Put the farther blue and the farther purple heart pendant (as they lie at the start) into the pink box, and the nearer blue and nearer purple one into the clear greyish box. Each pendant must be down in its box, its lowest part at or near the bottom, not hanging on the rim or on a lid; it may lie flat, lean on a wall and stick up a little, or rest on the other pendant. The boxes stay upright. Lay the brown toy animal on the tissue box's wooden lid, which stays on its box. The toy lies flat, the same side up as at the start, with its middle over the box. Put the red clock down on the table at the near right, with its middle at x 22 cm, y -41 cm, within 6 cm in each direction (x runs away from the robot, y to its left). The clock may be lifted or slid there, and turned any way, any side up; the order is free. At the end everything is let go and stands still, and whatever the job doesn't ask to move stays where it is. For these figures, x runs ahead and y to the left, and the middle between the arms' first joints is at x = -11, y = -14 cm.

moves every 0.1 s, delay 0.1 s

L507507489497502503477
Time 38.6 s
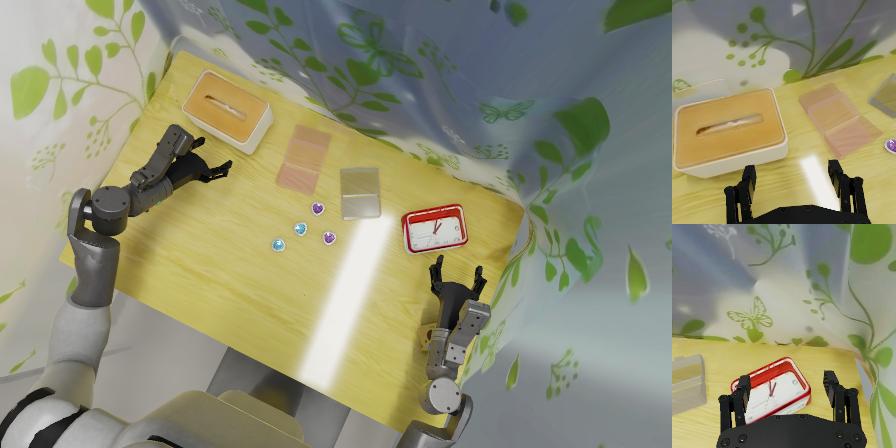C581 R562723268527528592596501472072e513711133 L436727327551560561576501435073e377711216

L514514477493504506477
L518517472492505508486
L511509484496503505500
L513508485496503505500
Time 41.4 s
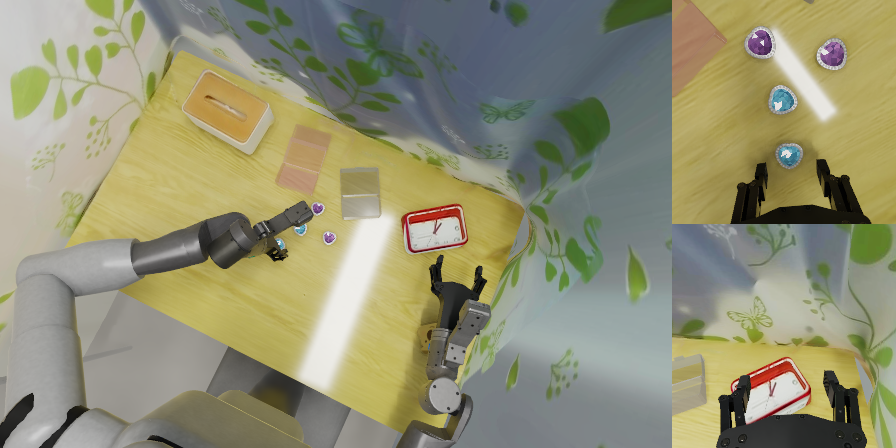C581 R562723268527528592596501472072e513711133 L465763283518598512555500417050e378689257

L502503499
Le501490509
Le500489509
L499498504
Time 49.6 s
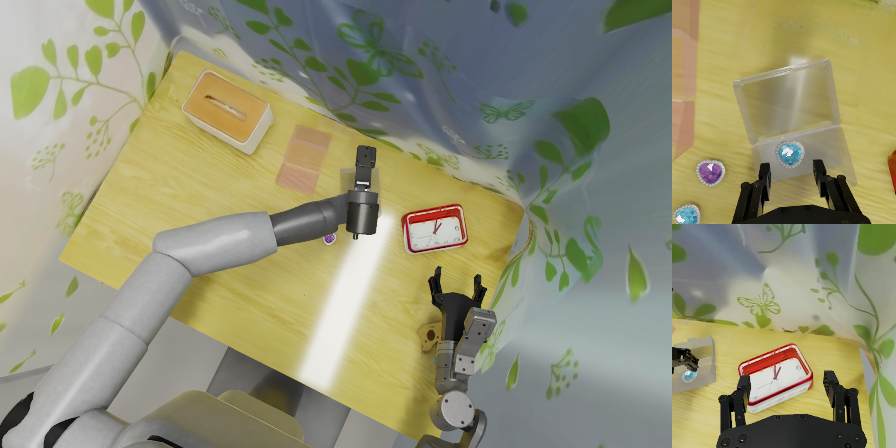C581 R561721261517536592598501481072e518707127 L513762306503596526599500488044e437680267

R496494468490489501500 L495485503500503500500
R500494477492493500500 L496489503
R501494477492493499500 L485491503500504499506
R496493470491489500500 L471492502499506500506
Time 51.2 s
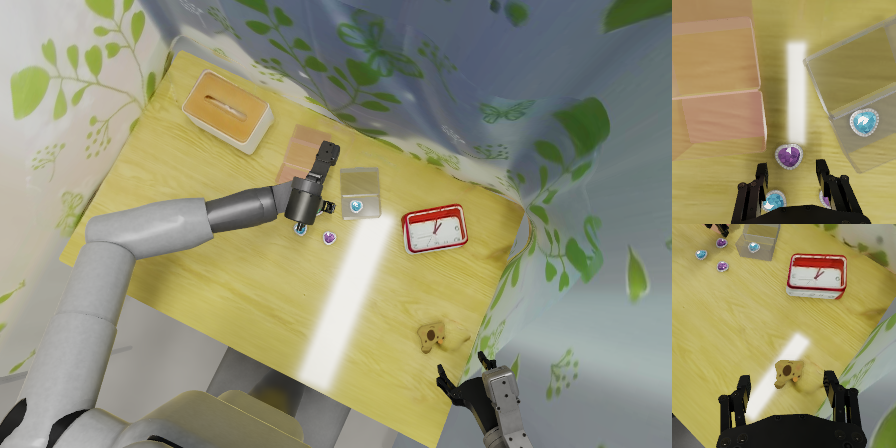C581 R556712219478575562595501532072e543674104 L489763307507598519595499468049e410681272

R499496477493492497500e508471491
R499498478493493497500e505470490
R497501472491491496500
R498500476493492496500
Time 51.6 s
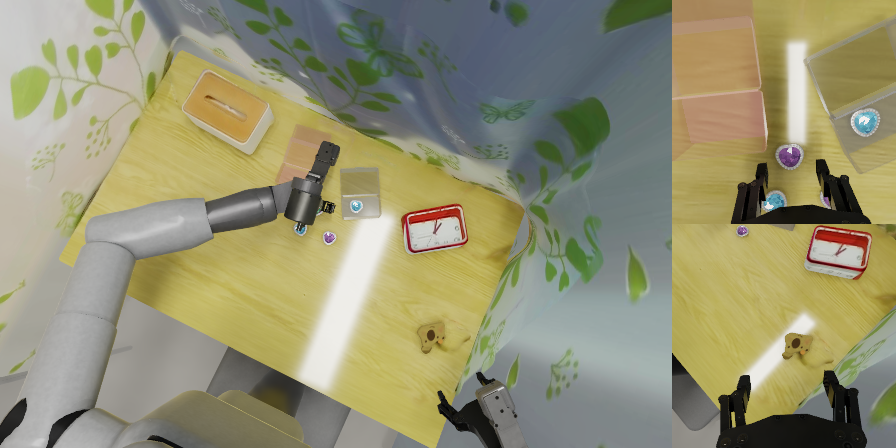C581 R556711208475583550590501544072e545664100 L488764307507598520595500468049e410681272

R498502481495494497500
R498504484495494497500e500477494
R498505486496495498500e501477495
R498505487496496498500
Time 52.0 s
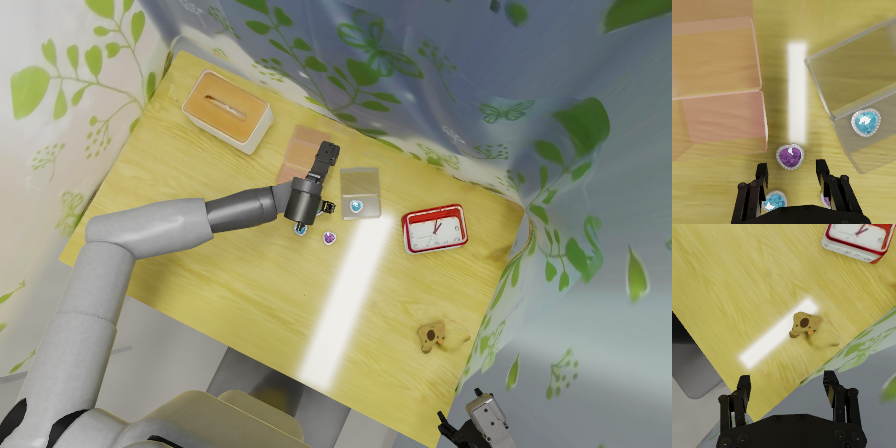C581 R555712202475587543586500552072e545658098 L488764307507598520595500468049e410681272

R499503492497498499500
R499504496498498499500
R500505497498497499500
R499506497498497499500 Le501495502
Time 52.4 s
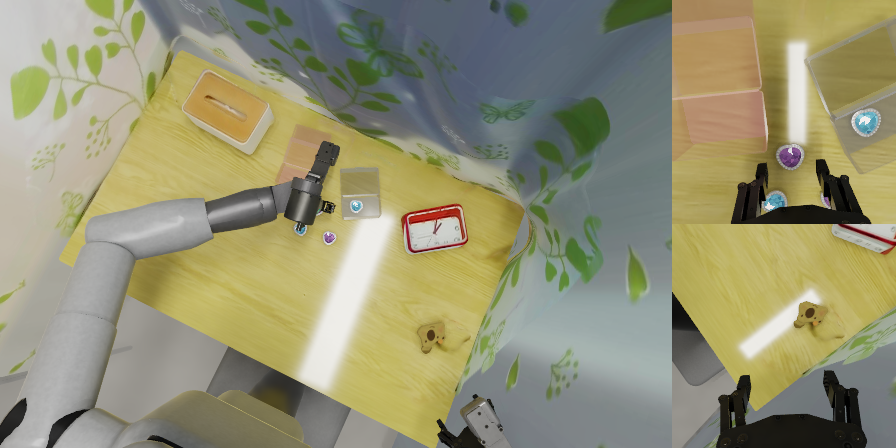C581 R555714199475589539584500555072e546655098 L488764307507598520595500468049e410681272

R499507497498498499500 Le501495502
R499507497498498499500 L501497503
R499505498 L501498502
R499502499 L501498501
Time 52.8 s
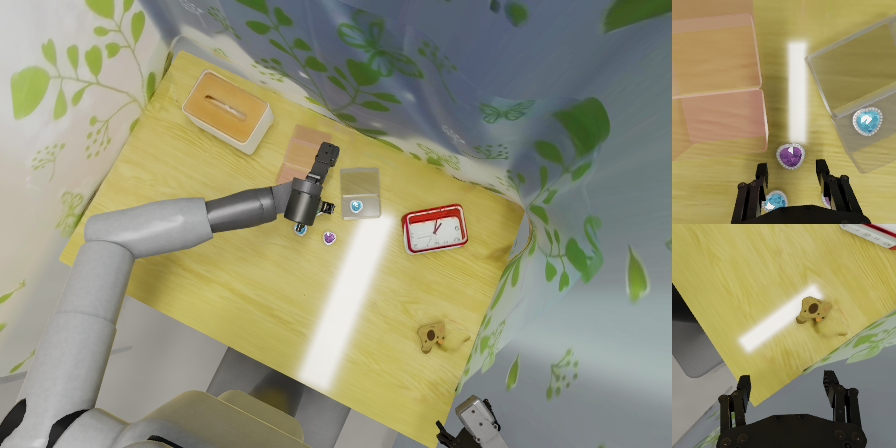C581 R555716198475590536583500557072e547654098 L488764306507598519595500468049e410680273

hold
hold
hold
hold
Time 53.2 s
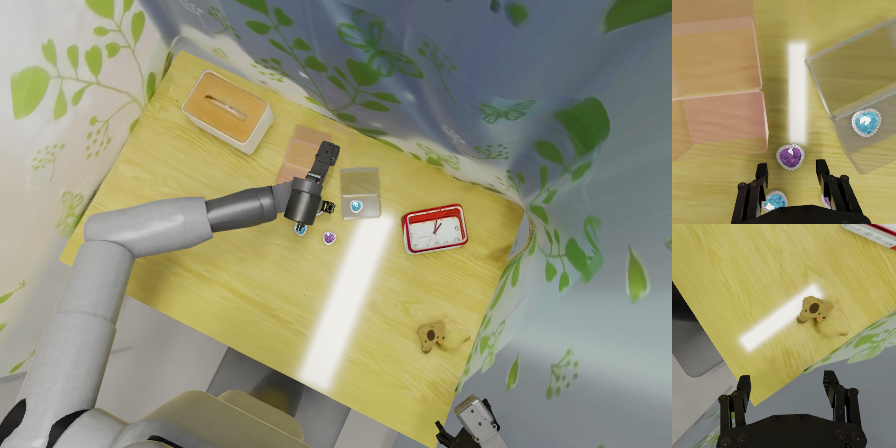C581 R555716198475590536582500557072e547654098 L488764307507598520595500468049e410680273

L500513500
L500526499
L498527496
L498521495
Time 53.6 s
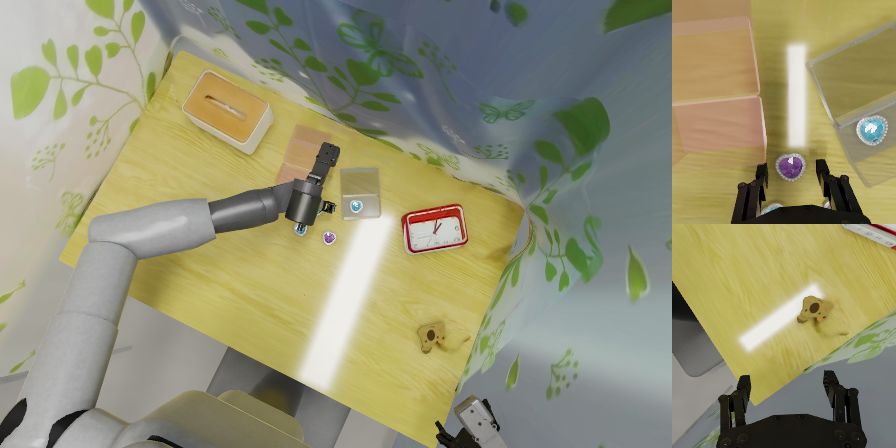C581 R555716198475590536582500557072e547654098 L489770307507598520595499468049e412681272

L499513498
L498510498
L499506498500501501477
L499505497499501501477
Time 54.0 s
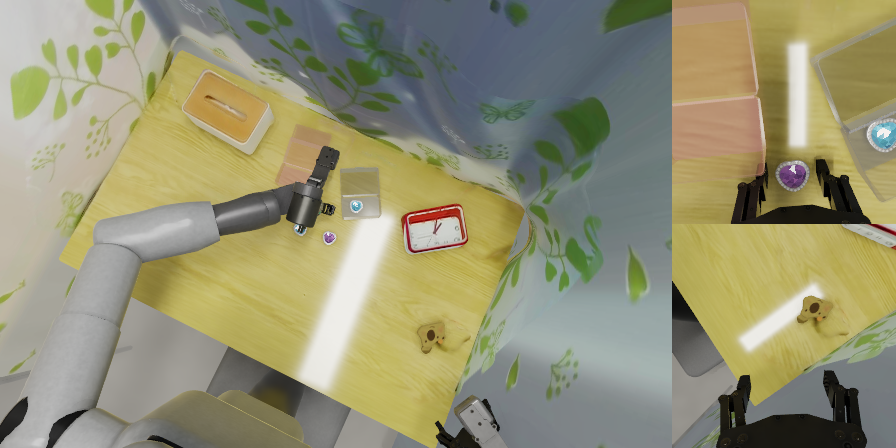C581 R555716198475590536582500557072e547654098 L488773307507598520595500468041e413683271

L500504496499501501486
L500503497499500500494
L500503497499500500494
L500503497499500500494
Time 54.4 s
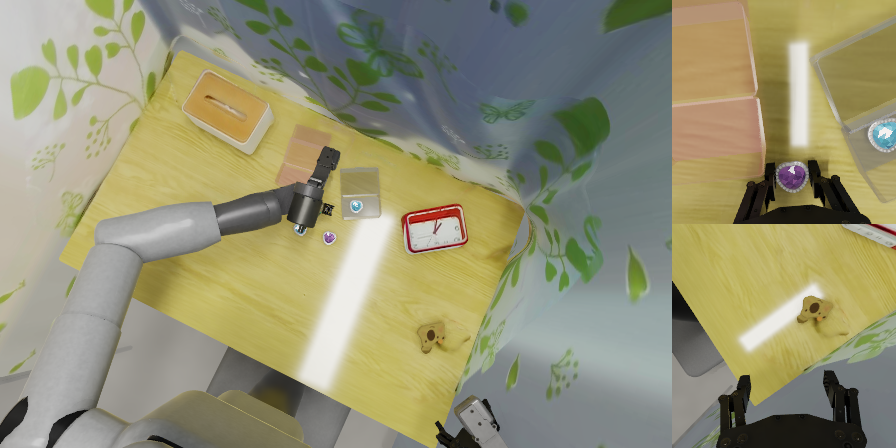C581 R555716198475590536582500557072e547654098 L488773307507598520594500467033e412682272

L500493497500500500504
L500483497
L500469501
L501460504
L502474503
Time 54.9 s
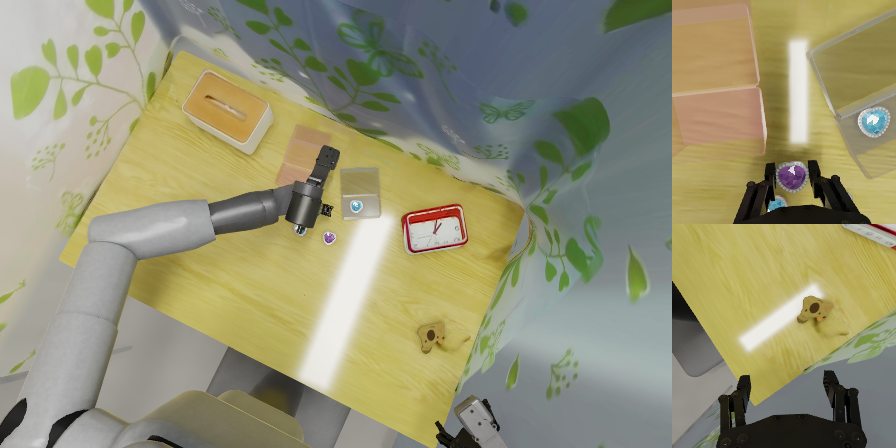C581 R555716198475590536582500557072e547654098 L488764306506598519595500467033e411681272

L502491503e499502499
L499499501e500504498
L499501498
hold
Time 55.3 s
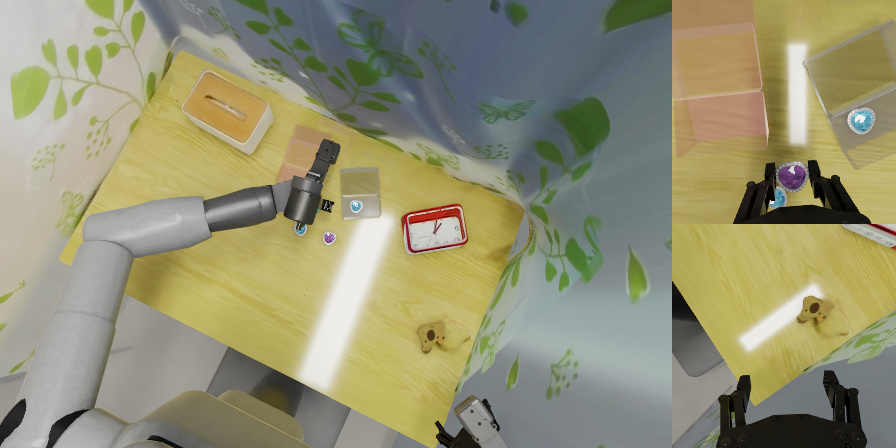C581 R555716198475590536582500557072e547654098 L489761307507598520594500467033e410680273

hold
hold
hold
hold
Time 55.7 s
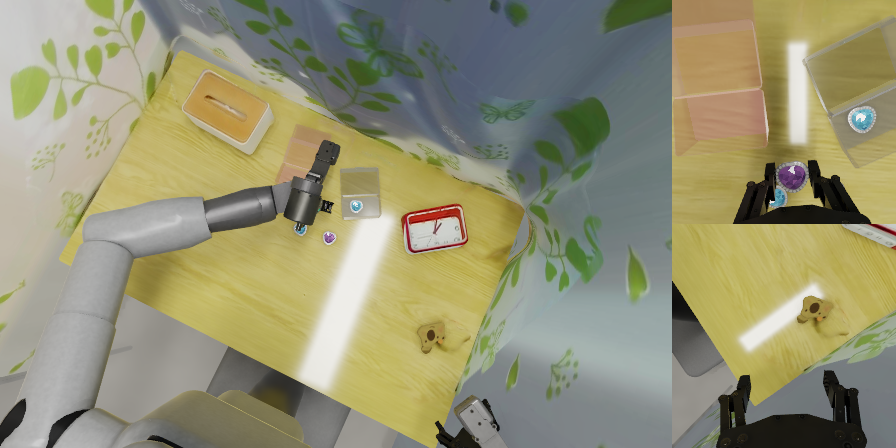C581 R555716198475590536582500557072e547654098 L488761306507598520594500467033e409679273

hold
L499495503
L497490505499500500500
L492488516499499500500
L488488527500498500500
L486493530
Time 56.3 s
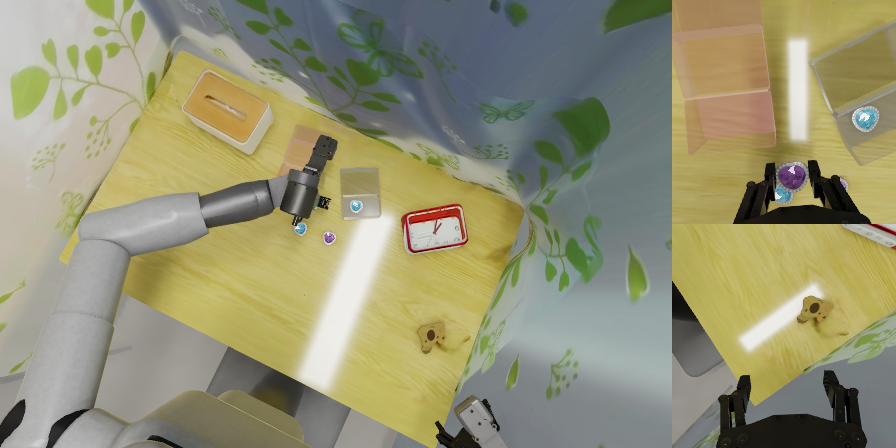C581 R555716198475590536582500557072e547654098 L485758311506598518595500468033e409678274

L487496528499498500500
L486501528
L487504529500498500500
L491503519
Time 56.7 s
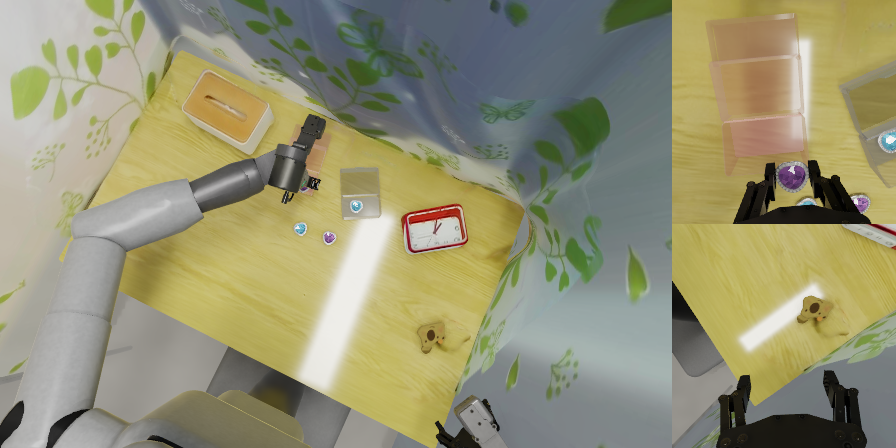C581 R555716198475590536582500557072e547654098 L479759321506598517595500470033e408676275

L497505509500499500500
L500509506
L499513504
L499515500
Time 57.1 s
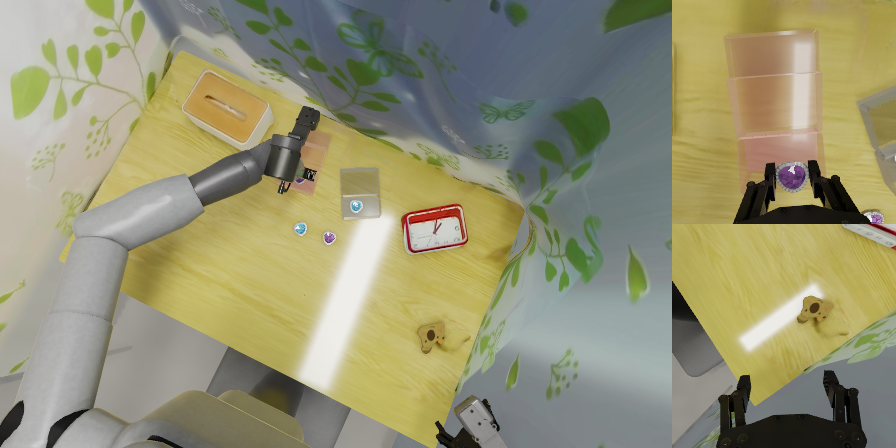C581 R555716198475590536582500557072e547654098 L478762324506598517596500471033e409677274

L500515498e506511495
L500509500e505509495
L502507498
L501506500
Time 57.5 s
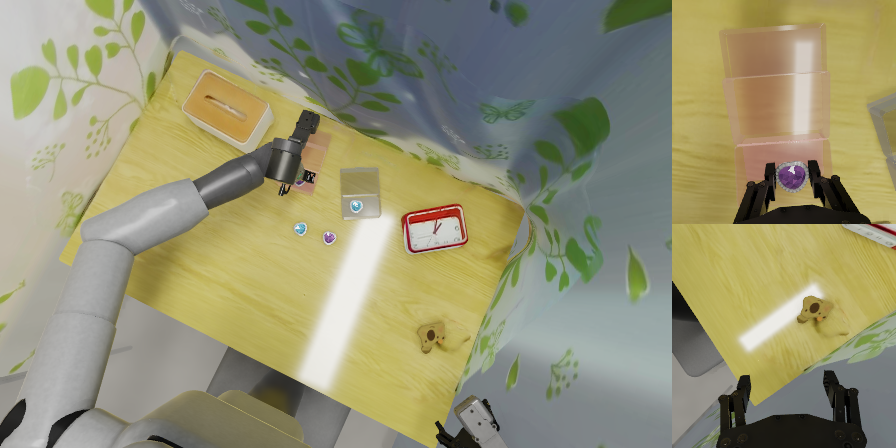C581 R555716198475590536582500557072e547654098 L478767324505598517596500470033e410679273

L501507499
L500508499
L501508499
L500508500
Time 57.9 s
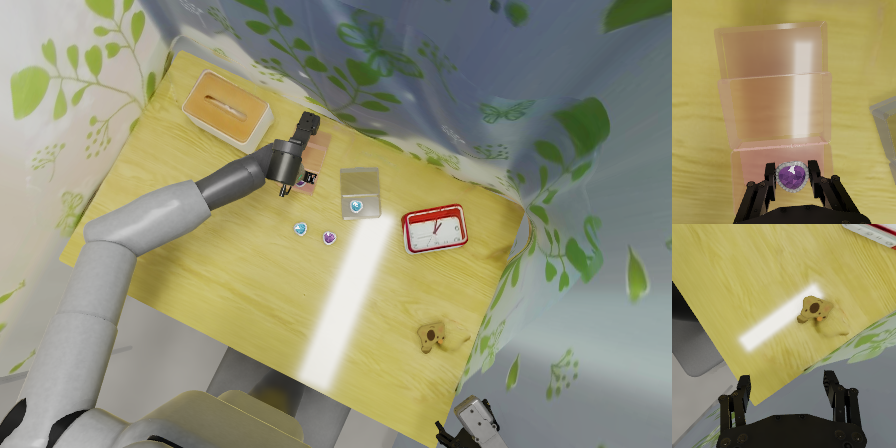C581 R555716198475590536582500557072e547654098 L478769324505598517595500470033e411680273

L501505500
L500502500500499501514
L501501500500499500511
L501500500500500500507
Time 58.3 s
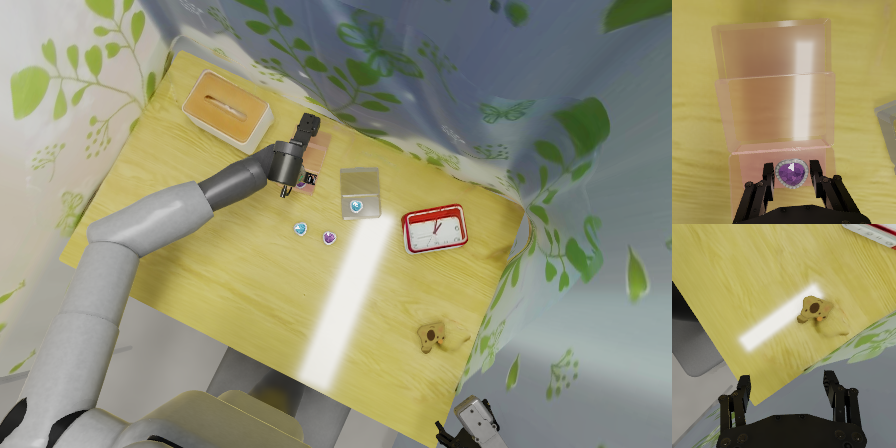C581 R555716198475590536582500557072e547654098 L478770324505598517596500471043e412681272

hold
hold
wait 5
L500482500
L500465501
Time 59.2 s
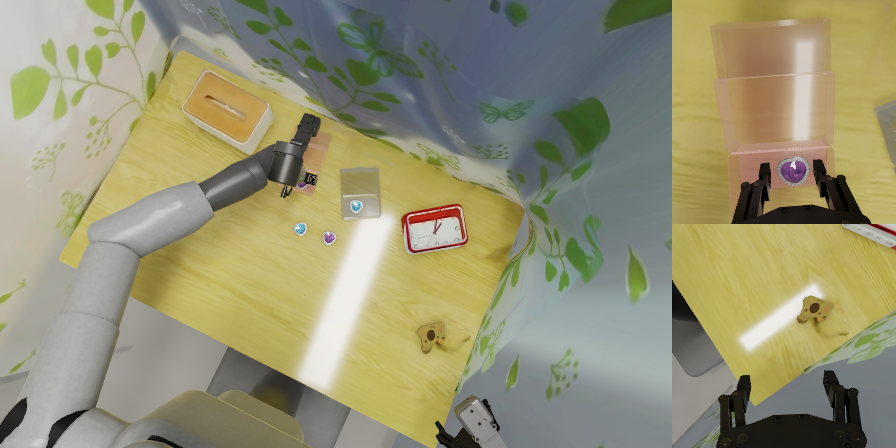C581 R555716198475590536582500557072e547654098 L477769323504599516596501471044e411680273

L501466502501502499500
L501477498501504499500
L499485484501507500506
L499486474501509499506
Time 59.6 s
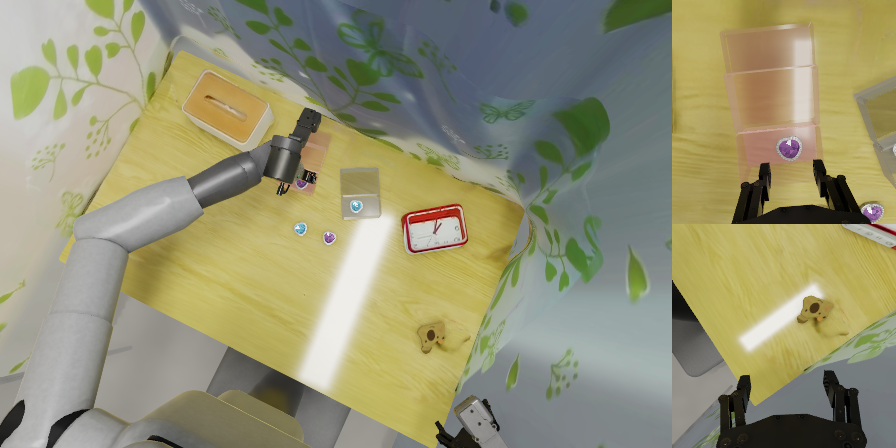C581 R555716198475590536582500557072e547654098 L478758321506598517594500465046e406677274

L498493466501510499500
L496499463501510500500
L497502476500506500500
L497504478500506500500
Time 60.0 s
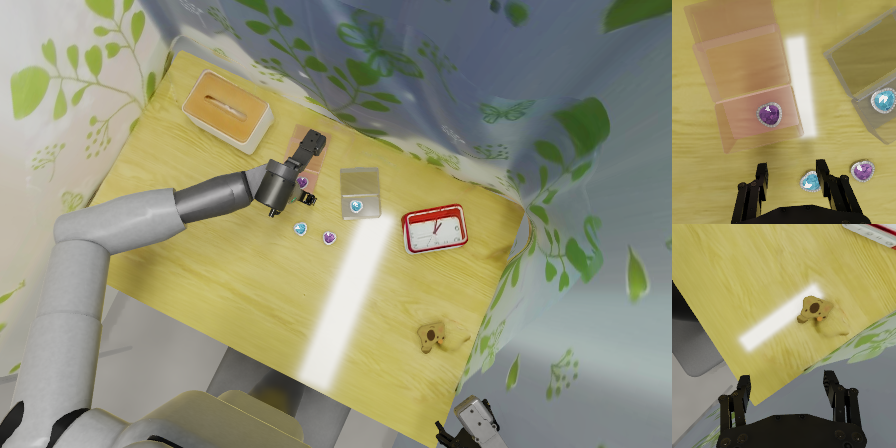C581 R555716198475590536582500557072e547654098 L478756308509598516588499453049e399678273

L497504473501508500500
L498504477500506500500
L498507482500505500500
L497509484500505500500e494495501
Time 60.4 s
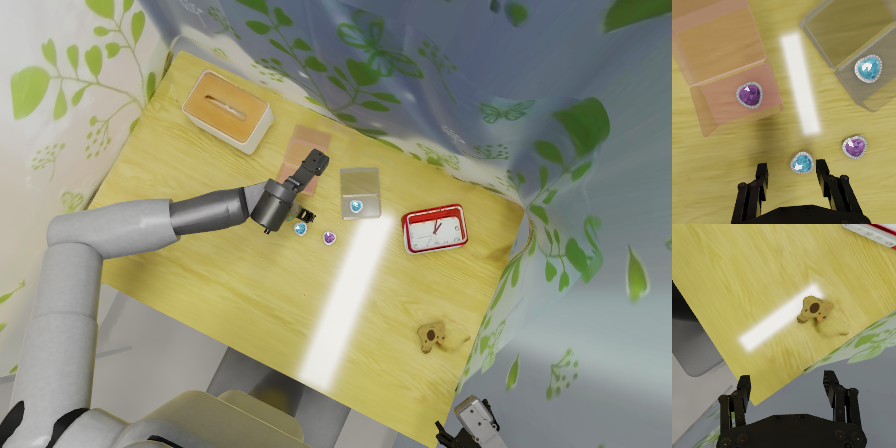C581 R555716198475590536582500557072e547654098 L478757301511598517584500445049e396678272

L497510481499505500500e495494502
L497504489501504500500
L499503492501503500500
L499505494
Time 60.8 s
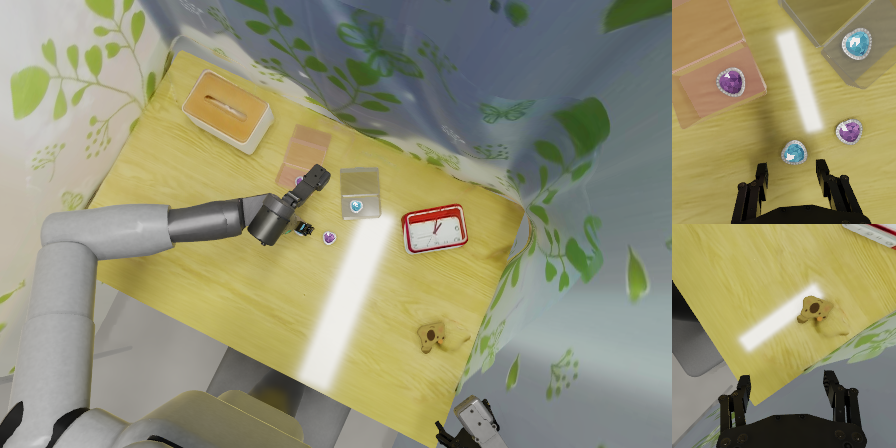C581 R555716198475590536582500557072e547654098 L478760295512598516580500440049e394678272

L499508495500502500500
L499508495
L498508495500502500500
L499507495500502500500e500496502
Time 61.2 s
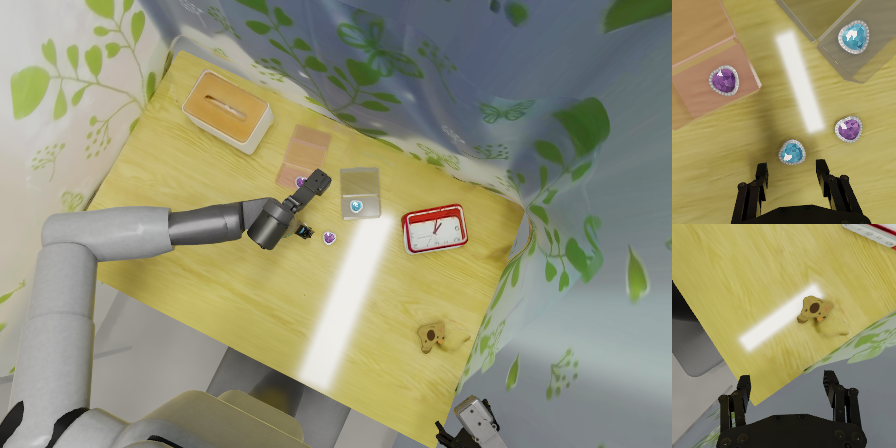C581 R555716198475590536582500557072e547654098 L478762294513598517579500438049e394678272

L498506496e500495503
L499501501
L499500502
L500500502
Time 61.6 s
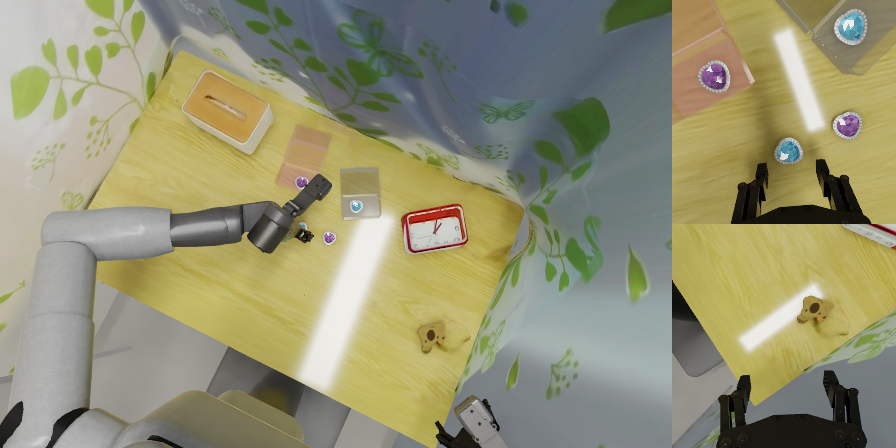C581 R555716198475590536582500557072e547654098 L477764292513598515578500437049e394678272

L500499502
L500499502
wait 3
L499511501500501500500
L499523501
L498526497
L498521495
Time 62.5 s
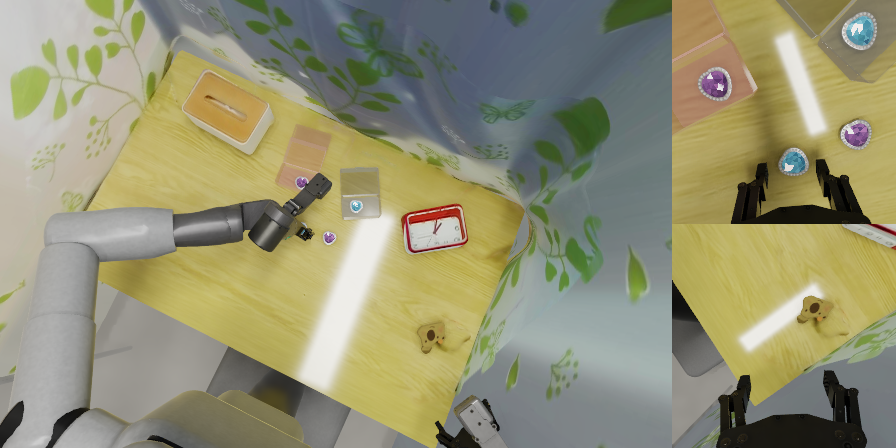C581 R555716198475590536582500557072e547654098 L478770294513598516577500437049e395679272

L499513496
L499510496
L500506497500500500477
L499504497499500500477
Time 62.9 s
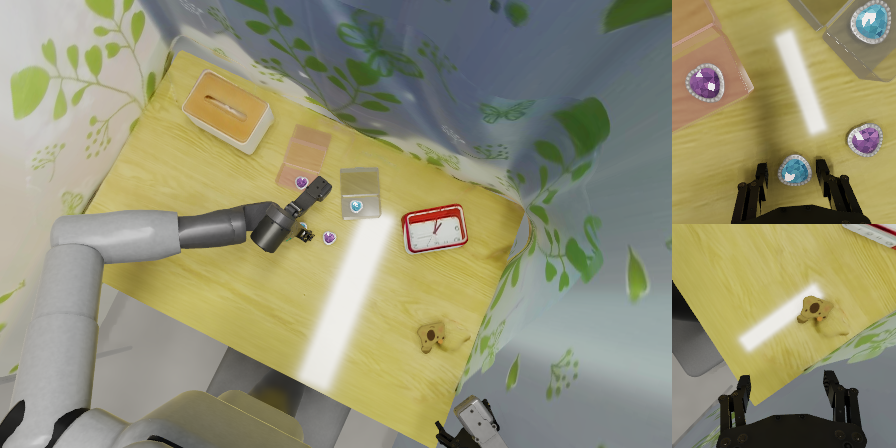C581 R555716198475590536582500557072e547654098 L477773294513598517578500437040e396680271

L499502496499500500487
L499502497499500501494
L499502497499500501494
L499502497500501500494
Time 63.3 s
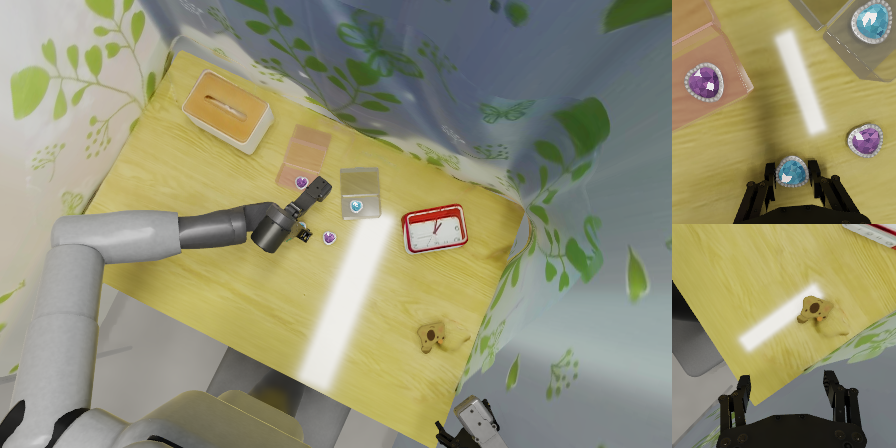C581 R555716198475590536582500557072e547654098 L478773293513598516578500437033e396680271

L499492497500500500504
L499482497
L502468502
L503459505
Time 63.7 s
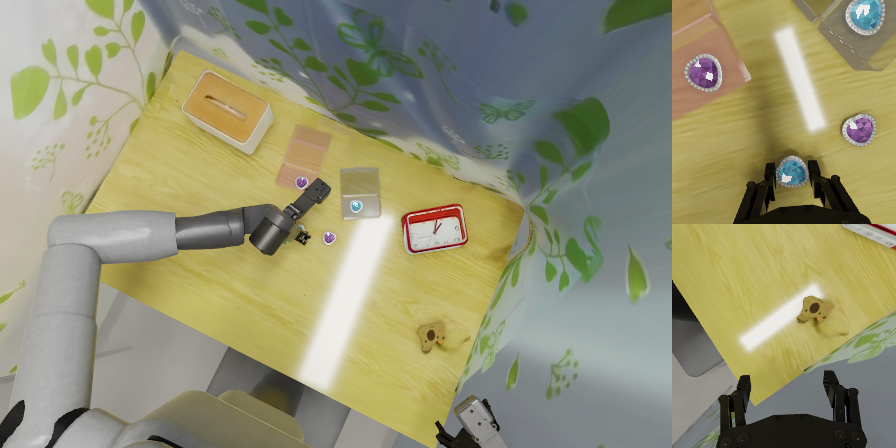C581 R555716198475590536582500557072e547654098 L477768291512598515578500437033e395679272

L503473505
L502489505
L500498502
L500498502
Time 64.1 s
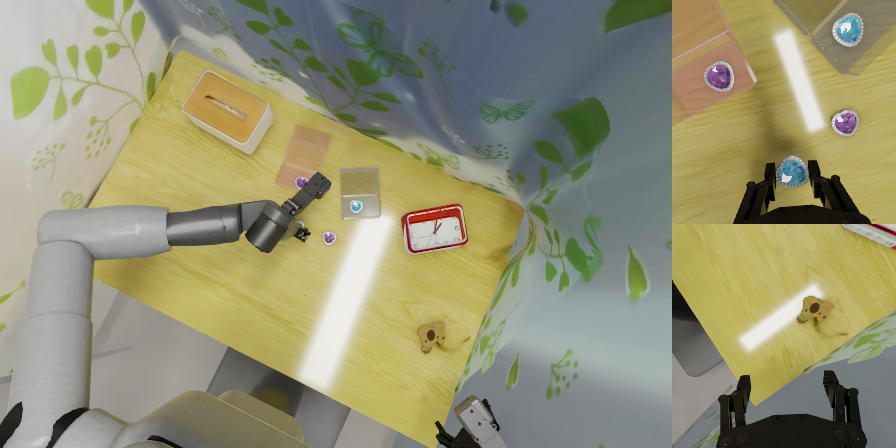C581 R555716198475590536582500557072e547654098 L477761292513598516578500437033e393676273

L501498502
L501498502
L500498502
L500498502
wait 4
L500493503500498500500
L499487505500496500500
L499484518501493498500
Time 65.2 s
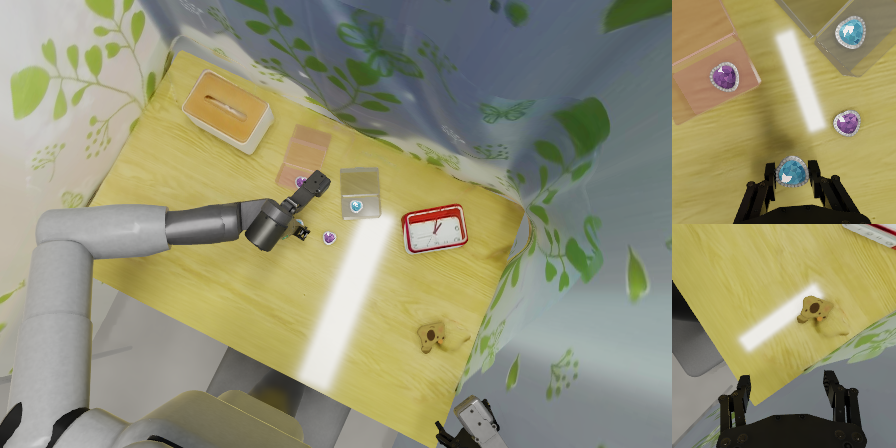C581 R555716198475590536582500557072e547654098 L477758294512598517579500439033e393675273

L497485529502490498500
L495491536502489499500
L495496536501489499500
L498499521500493499500
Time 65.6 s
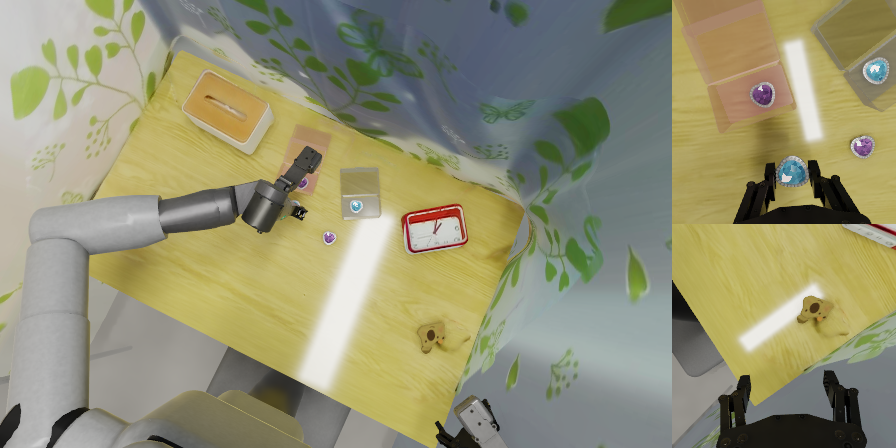C581 R555716198475590536582500557072e547654098 L474754307511597521587501451033e393673274

L499500521501494499500
L499502528501491499500
L497507535502489499500
L498511531502490498500
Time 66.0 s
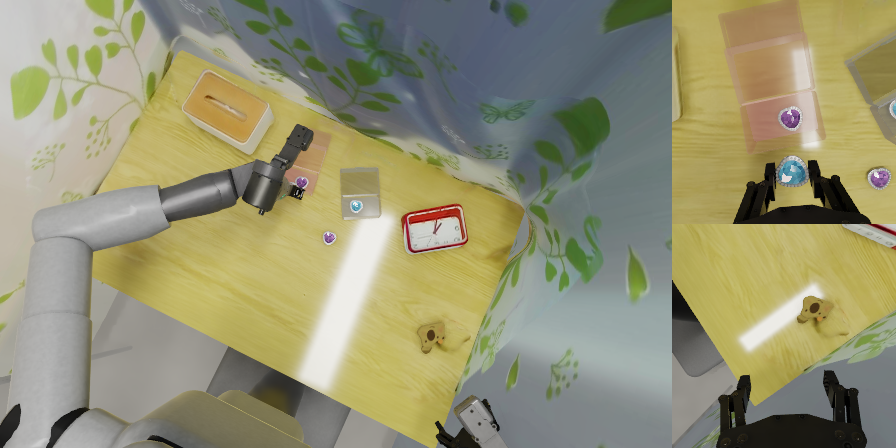C581 R555716198475590536582500557072e547654098 L473755318509597524592501462033e395673274

L498510519501493499500
L499513508500495500500
L500518503500495499500
L500520500499497500500
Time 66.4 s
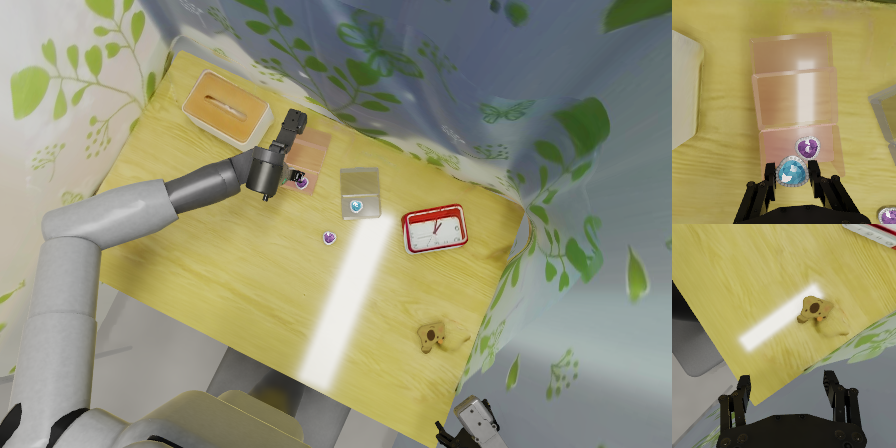C581 R555716198475590536582500557072e547654098 L472759325509596527595500470033e398674274

L499519497
L500516496
L500511496
L500510497
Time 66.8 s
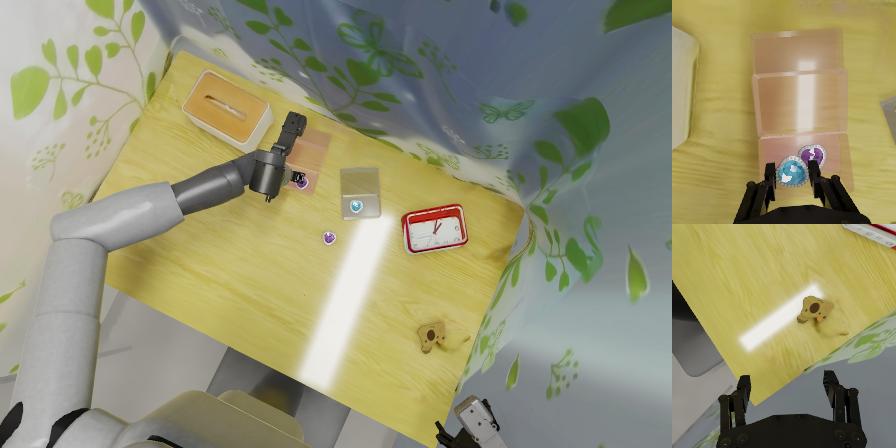C581 R555716198475590536582500557072e547654098 L472764325508596526596501471033e400676274

L501510497
L500511496
L501511496
L500511497
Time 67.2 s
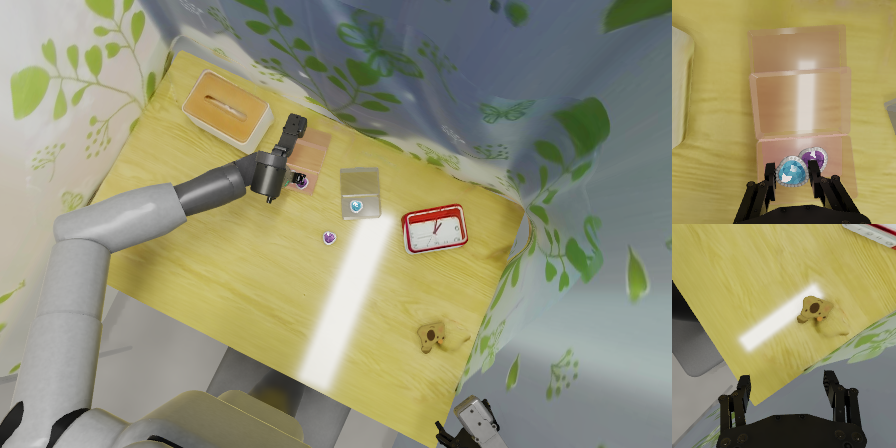C581 R555716198475590536582500557072e547654098 L472767325508596527596500471033e401677274

L500510497
L500507497500500500514
L500504496500500500511
L500504496499500499507
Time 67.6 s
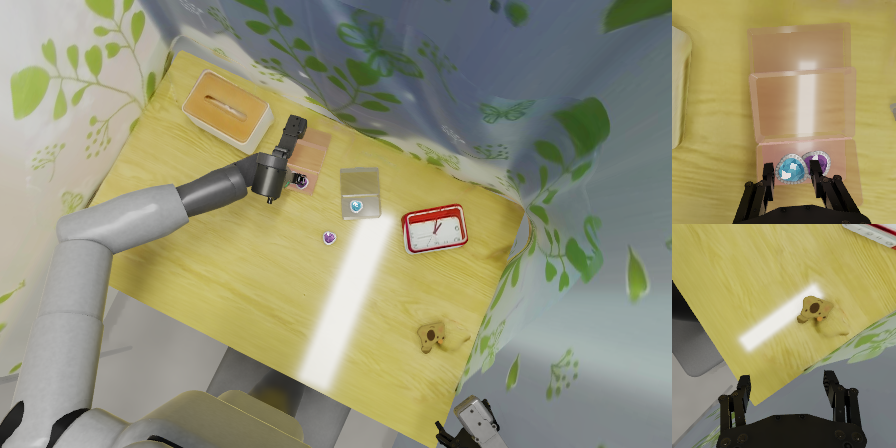C581 R555716198475590536582500557072e547654098 L472768325508596527596500471043e401678273

L499504497
L499504497
L500502498
hold
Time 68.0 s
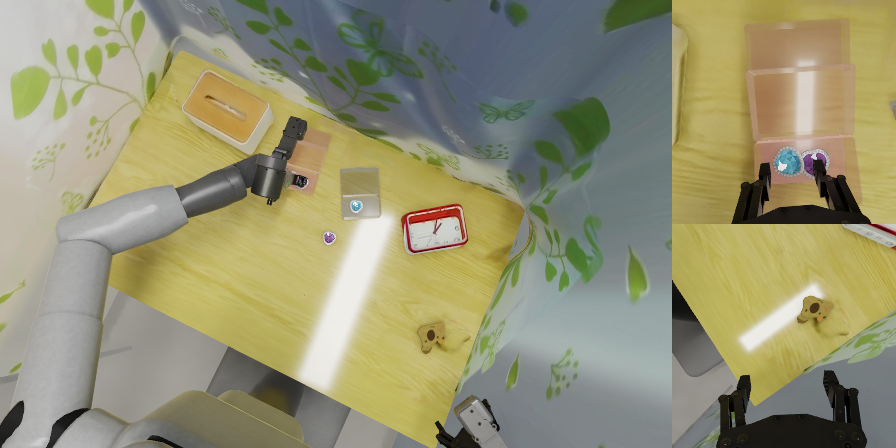C581 R555716198475590536582500557072e547654098 L472769324508596526596500471044e400678273

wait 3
L500483500
L500466500
L504465502501503500500
L506474499500505500500
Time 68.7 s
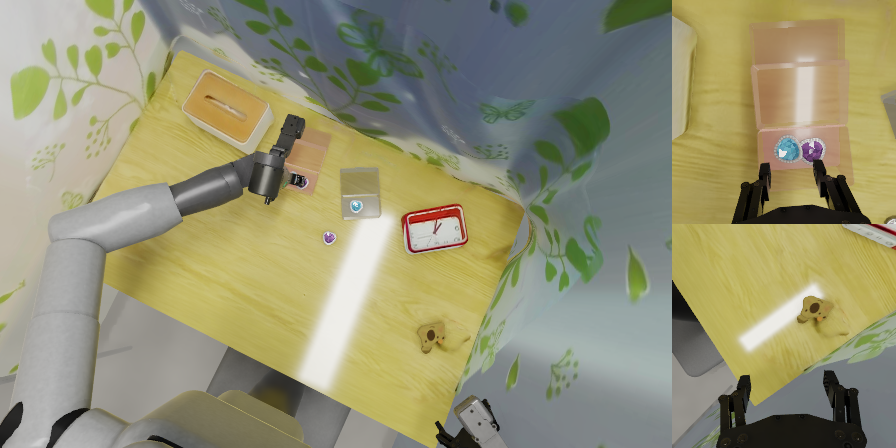C581 R555716198475590536582500557072e547654098 L472761323508596525595500470044e399676274

L511482486498508501506
L516483478498510501506
L514488483499508500500
L515493482499508501500
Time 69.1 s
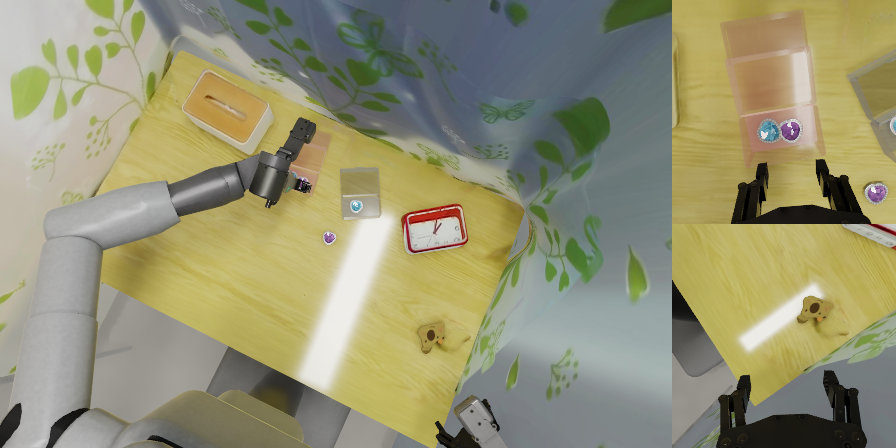C581 R555716198475590536582500557072e547654098 L476756316510597521592499460049e399674275

L517496475498510502500
L521496470498512501500
L515496478499509501500
L511497485499506501500
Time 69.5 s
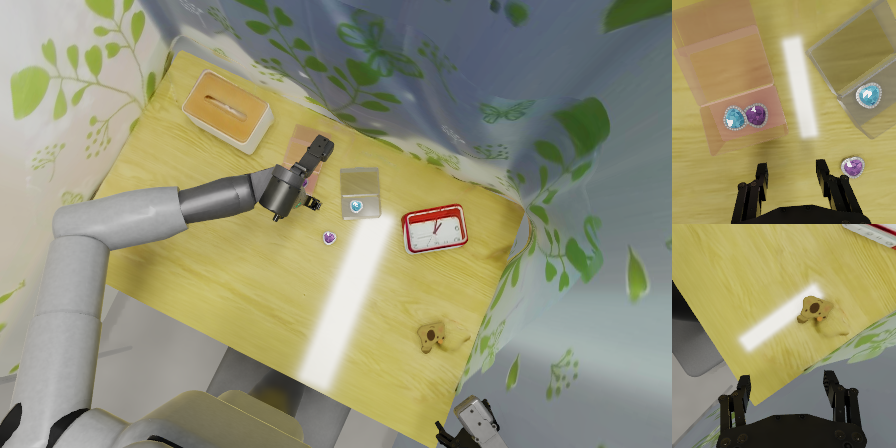C581 R555716198475590536582500557072e547654098 L483755306510598516586500448049e403674275

L514500481499508502500
L519502473498511502500
L519501473498511502500
L515504479499509502500
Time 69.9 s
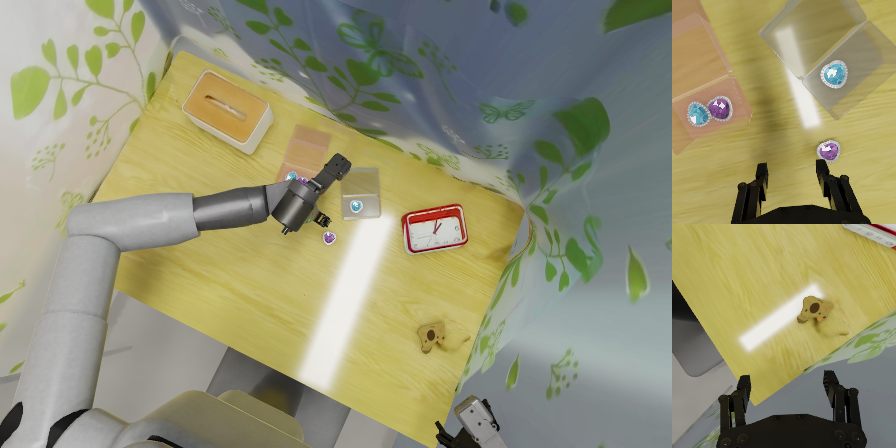C581 R555716198475590536582500557072e547654098 L489756296509599512578500438049e407675275

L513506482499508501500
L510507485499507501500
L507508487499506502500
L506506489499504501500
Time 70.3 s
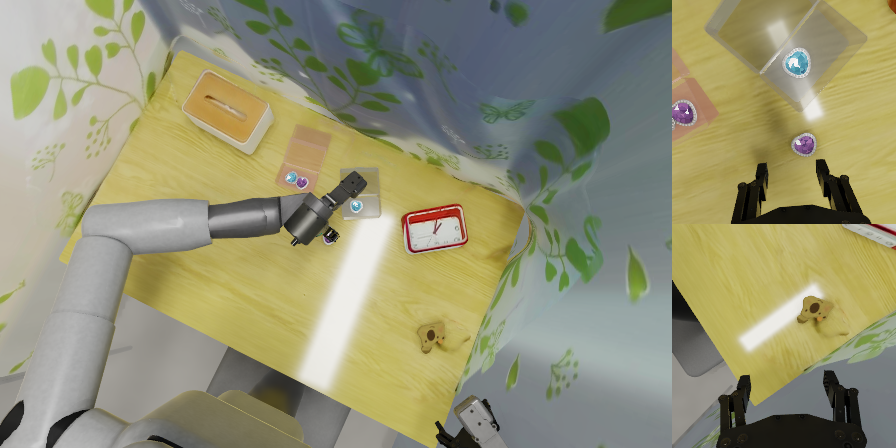C581 R555716198475590536582500557072e547654098 L493759290509599509572500431049e412676275

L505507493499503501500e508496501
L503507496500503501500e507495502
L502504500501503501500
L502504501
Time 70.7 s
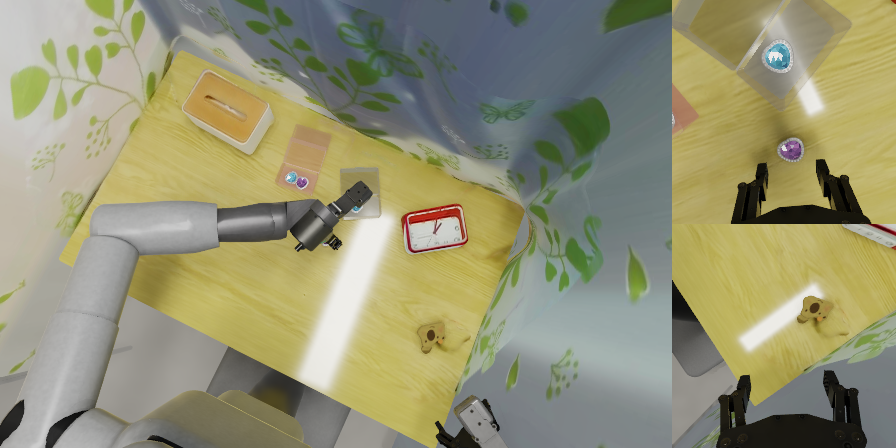C581 R555716198475590536582500557072e547654098 L495762287508599507569500428049e414676275

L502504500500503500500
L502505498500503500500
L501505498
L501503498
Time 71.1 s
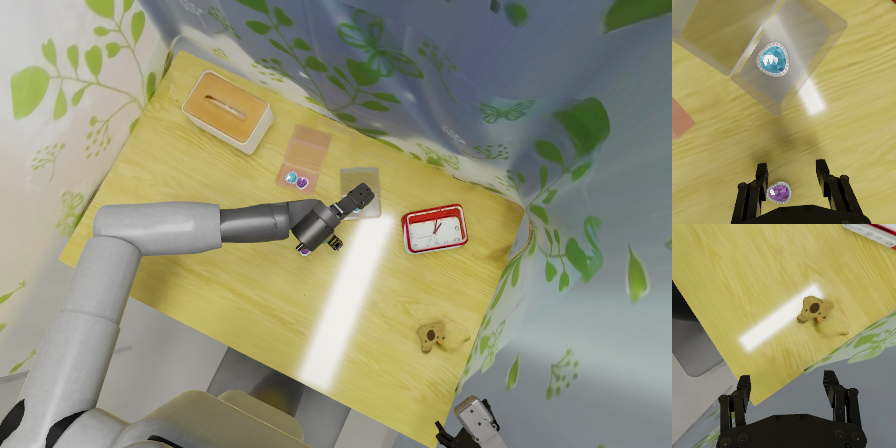C581 R555716198475590536582500557072e547654098 L495764287508599507567500426049e415676274

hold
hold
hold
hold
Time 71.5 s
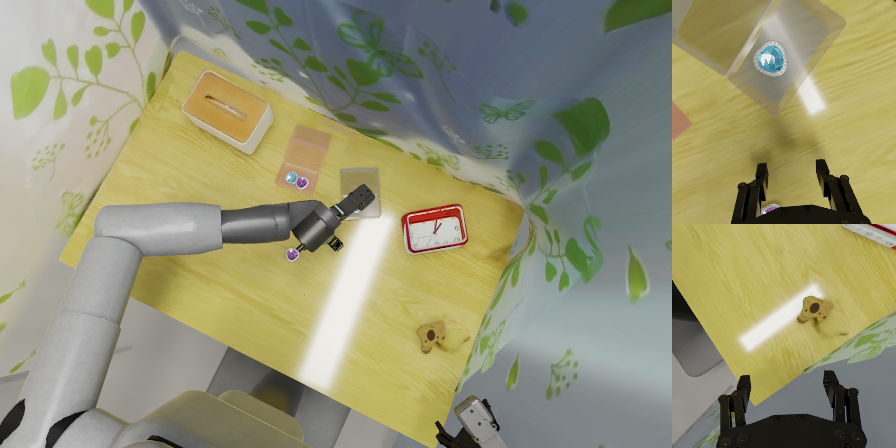C581 R555716198475590536582500557072e547654098 L495764287508599507567500426049e414676274

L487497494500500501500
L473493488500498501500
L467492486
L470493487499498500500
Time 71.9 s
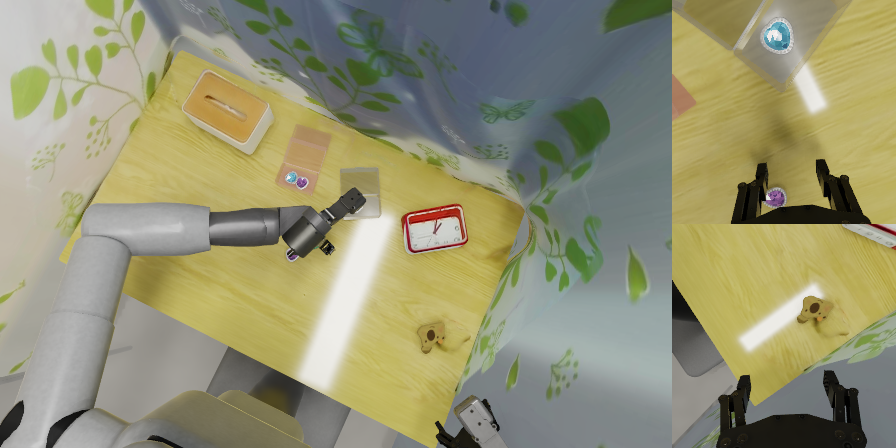C581 R555716198475590536582500557072e547654098 L487762283507599507569500427049e408676275

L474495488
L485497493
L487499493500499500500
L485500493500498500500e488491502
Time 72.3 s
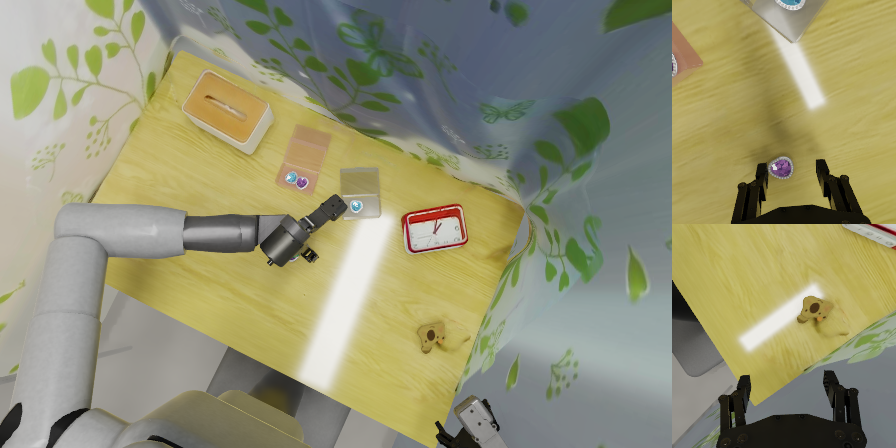C581 R555716198475590536582500557072e547654098 L480760279508599507570499429049e399674275

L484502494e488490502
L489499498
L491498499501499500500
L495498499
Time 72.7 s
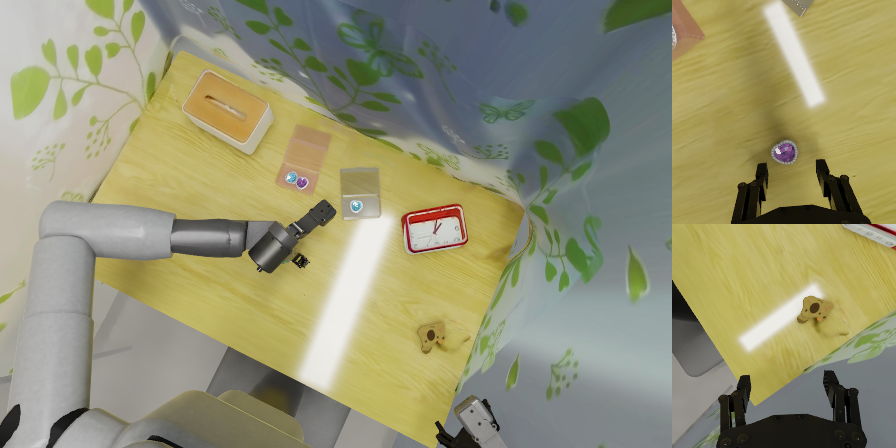C581 R555716198475590536582500557072e547654098 L475761276507600506571499430049e396673275

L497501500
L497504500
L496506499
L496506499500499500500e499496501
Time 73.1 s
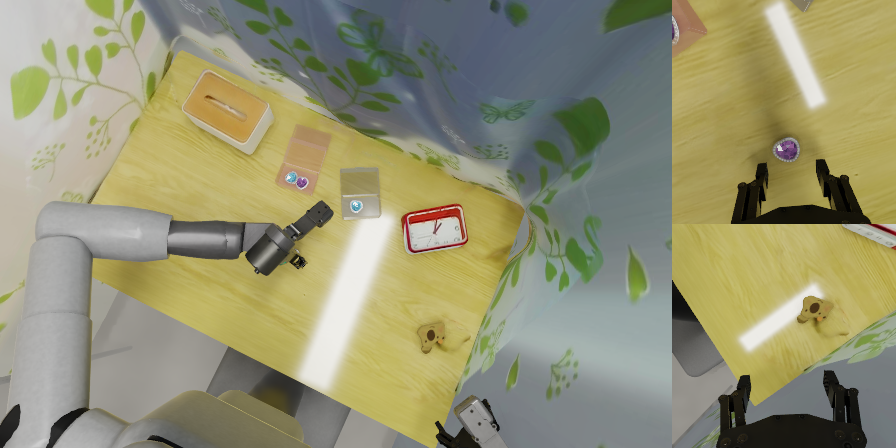C581 R555716198475590536582500557072e547654098 L474763276507600507571500430049e395672275

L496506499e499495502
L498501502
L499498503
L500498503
